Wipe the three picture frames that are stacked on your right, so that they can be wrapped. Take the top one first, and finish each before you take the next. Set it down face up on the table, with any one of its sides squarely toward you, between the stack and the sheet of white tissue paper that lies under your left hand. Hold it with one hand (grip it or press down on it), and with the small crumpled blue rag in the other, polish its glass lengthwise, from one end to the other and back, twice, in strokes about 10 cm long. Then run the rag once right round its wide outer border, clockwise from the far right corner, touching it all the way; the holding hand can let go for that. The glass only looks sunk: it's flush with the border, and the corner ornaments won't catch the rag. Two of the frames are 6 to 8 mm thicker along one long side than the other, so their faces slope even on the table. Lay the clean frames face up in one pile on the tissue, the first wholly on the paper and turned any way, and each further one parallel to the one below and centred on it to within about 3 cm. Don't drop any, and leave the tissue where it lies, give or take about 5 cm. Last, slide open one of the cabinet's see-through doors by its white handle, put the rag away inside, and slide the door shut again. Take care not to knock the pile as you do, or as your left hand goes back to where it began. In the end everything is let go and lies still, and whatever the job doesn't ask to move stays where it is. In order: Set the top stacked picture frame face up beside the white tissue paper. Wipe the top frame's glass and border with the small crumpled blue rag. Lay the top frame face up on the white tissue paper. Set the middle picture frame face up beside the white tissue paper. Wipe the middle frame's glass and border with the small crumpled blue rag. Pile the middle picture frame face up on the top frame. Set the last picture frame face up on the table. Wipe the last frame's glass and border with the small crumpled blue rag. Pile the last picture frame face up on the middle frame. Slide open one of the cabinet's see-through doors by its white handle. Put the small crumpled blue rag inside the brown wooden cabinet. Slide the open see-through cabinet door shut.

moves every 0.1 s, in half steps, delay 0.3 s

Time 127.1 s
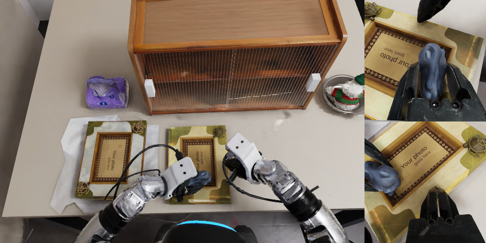C563 R513707316443570542559500580000e562678263 L498707305575560528535500406035e435685264

R502506496 L492504570
R502506496 L490506574499494503490
R502506496 L490506574
R502506496 L488506580
R502506496 L487506571502494503490
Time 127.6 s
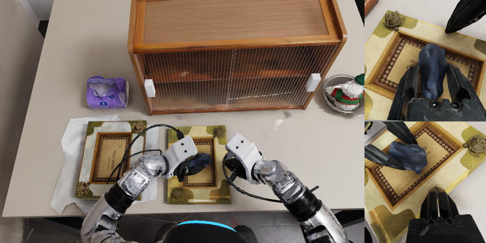C563 R513707316443570542559500580000e562678263 L498707319575560527535499406035e439683273

R502504496 L487506552
R507488496 L491492533
R509472496 L496480522
R530456494 L517472522
R543440500 L539464527
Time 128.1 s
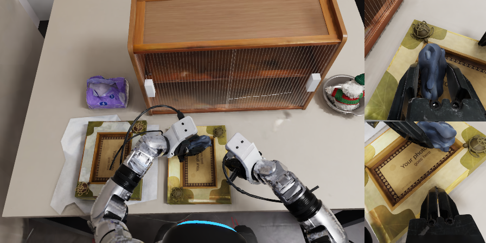C563 R513707315444571542560500580000e563677263 L499707331575561527535499406035e445680281

R552450502505500504500 L549472530
R546466501505498504500 L539486529
R540478502506498506500 L531492528
R527482504505498504500 L520490523
R517484508507500503500 L516494521
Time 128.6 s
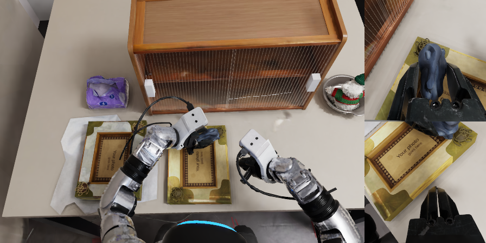C563 R523702313446574540561501579000e568672261 L506704334574562527536498407035e450678285

R513484508507500503500 L518496519506500498490
R513486508506500501500 L518496519506500498490
R513486508506500501500 L515496519506500498490
R511488509507500500500 L514494517506498498490
R508486509507500500500 L510492515506498498490
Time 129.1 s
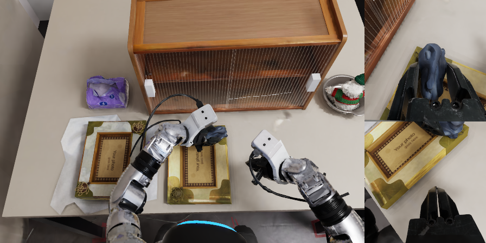C563 R528701313444573540560503580000e571670258 L511706336573563527536497407035e455677287

R506486508506500501500 L504496514506498498490
R504488509 L502502511
R503488508 L501506512
R503488508506500501500 L498504508
R501488509507500500500 L497504507
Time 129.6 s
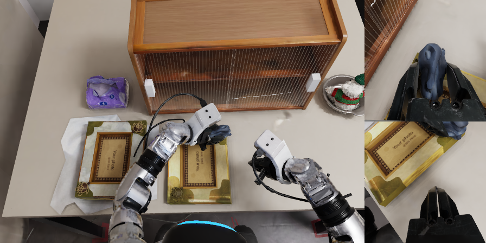C563 R529701313444573540560503580000e571669257 L513707337574561527536498407035e458677288

R500490507 L496504505
R501492504 L496502505
R501496502 L496502505
L496502505
L496502505
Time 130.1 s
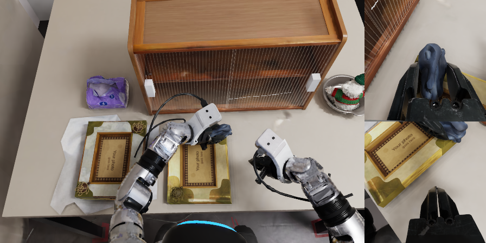C563 R529700313444572541560501580000e571669257 L514707338574561528536499407035e458677288

L494502506
L496502505
L496502498
L495502489
L496502465
L496502440
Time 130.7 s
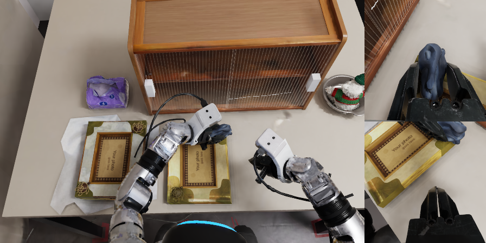C563 R529699314444571542560500580000e572669257 L514707338574561528536499407035e457678287

L496502426
L497502420
L495502421
L495502421
L495502421
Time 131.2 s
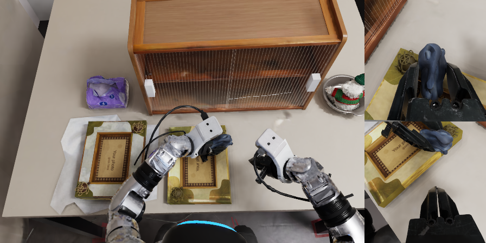C563 R529699313444572542560500580000e572669257 L514707327574560530537502407035e453683281

L495502421
R491500501 L494502422
R485500503 L494502422
R456500503 L495502421
R433502504 L497504420
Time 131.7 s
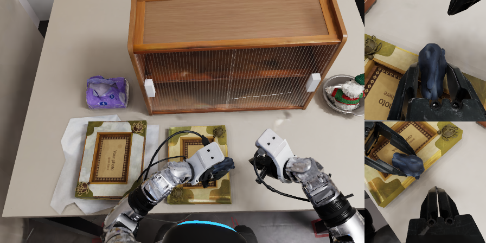C563 R529699314444571542560500580000e571670258 L513707309574560530537501407035e449690272

R423518501 L487504437
R431534498 L473504453
R453546498 L454506475
R474552501 L443506490
R490540499 L435506500
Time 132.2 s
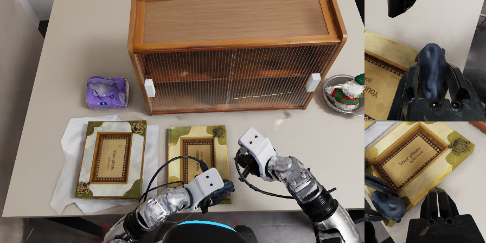C563 R516701315443571542560501580000e566674262 L511707295574560530537501407035e445692262

R492524498 L431506505
R494510499 L425506507e434452462
R495508496 L419506508e439446459
R497508495 L417506510
R496508493 L418506511
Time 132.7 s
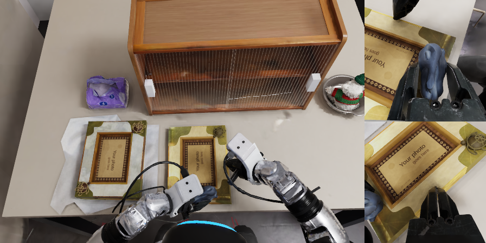C563 R513707316444571543561499580000e563678263 L498707293575560528535500406035e434687254

R496508493 L425506521
R497508495 L432504531
R498508494 L455504554501496504490
R498508494 L473504571501496504490
R498506494 L485506578
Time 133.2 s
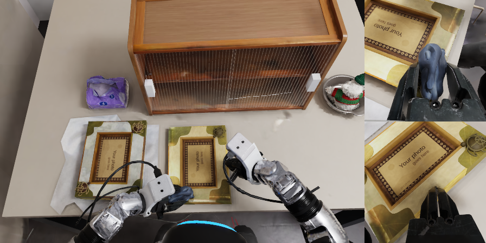C563 R513707316444571543560499580000e562678263 L483708295576559527534499406035e426678249

R498508494 L493506572
R498508494 L492506575
R498506494 L492506575
R498506494 L492506575
R498508494 L491506576
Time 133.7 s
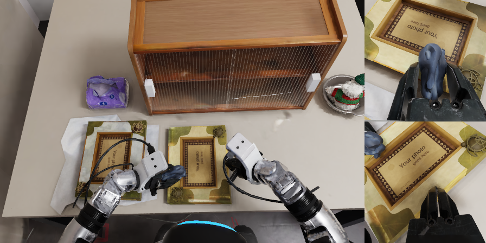C563 R513707316444571543560499580000e562678263 L481708311575560528535500406035e428679259

R498508494 L490506579
R498508494 L487506578
R498508494 L487506578
R498508494 L487506578501494504490
R498506494 L504504560502494503490
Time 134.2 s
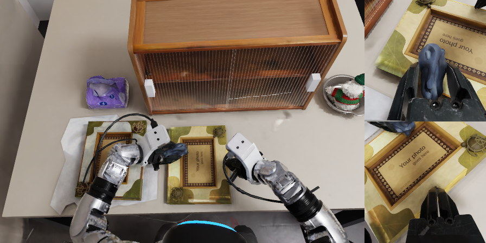C563 R513707316444571543560499580000e562678263 L482708328575560527534499406035e435679273

R498508494 L521504542
R498508494 L542502520
R498508494 L557500510
R498508494 L568500500
R498506494 L573498497
